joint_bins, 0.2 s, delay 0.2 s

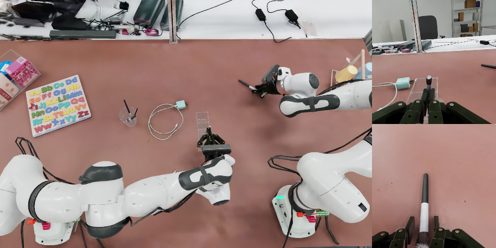R joints -56 56 45 -127 -51 182 -28, 608 -445 16, 42 49 -76, 76 -64 0, 34. L joints -106 64 28 -78 60 115 -128, 320 -155 109, 98 6 -20, 4 -100 -7, 6. Camera -167 -20 1220, 43 -2 -90, -3 -100 1

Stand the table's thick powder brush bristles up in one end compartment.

128 128 128 128 128 128 128 0 128 128 128 128 128 128 128 73
